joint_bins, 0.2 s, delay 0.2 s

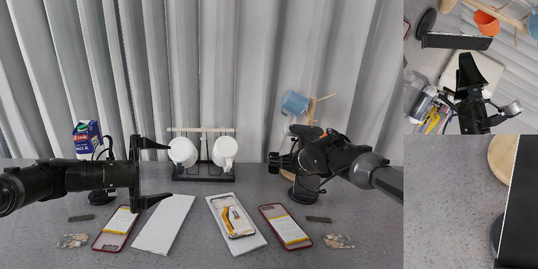R joints 9 113 -98 -21 33 29, 555 -255 148, 78 -8 -62, -12 -99 -2, 99. L joints -7 107 -82 -88 53 -13, 462 81 192, 48 -84 -24, 50 4 87, 99. Camera 5 -8 476, 92 0 -39, 0 -100 0

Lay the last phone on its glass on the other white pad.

124 131 125 122 126 133 255 128 128 128 128 128 128 253
